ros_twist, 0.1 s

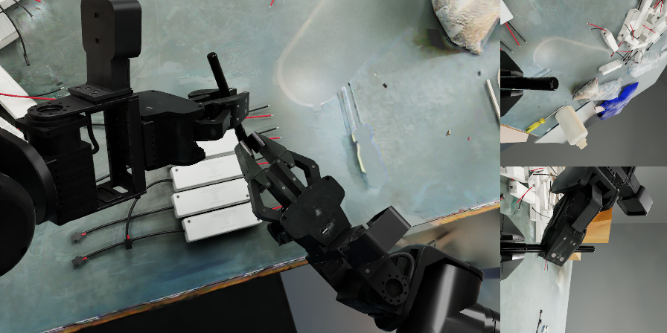R 306 -37 138, 90 44 -3, 44 -90 0, 12. L 353 -19 171, 22 -90 -37, -57 -43 70, 12. Camera 188 170 719, 16 -32 -93, -26 -92 28

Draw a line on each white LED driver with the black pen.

right_twist: {linear: {x: -0.046, y: -0.019, z: -0.048}, angular: {x: 0.00, y: 0.00, z: 0.00}}
right_gripper: {position: 0.000}
left_twist: {linear: {x: 0.050, y: 0.028, z: 0.052}, angular: {x: -0.01, y: -0.01, z: 0.01}}
left_gripper: {position: 0.000}
